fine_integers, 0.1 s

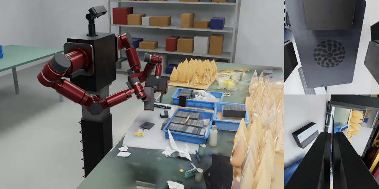R 377 88 151, -3 90 -44, -14 43 89, 2. L 374 126 139, 1 -44 -90, -100 -4 0, 73. Camera 945 -1676 869, -32 88 -34, 94 34 0
37696,8823,15114,-2075,26205,16372,175,37441,12613,13941,20029,-19322,4674,7294

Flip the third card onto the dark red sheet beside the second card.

37631,8786,15055,-575,26765,16732,0,37438,12603,13942,20009,-19329,4670,7157
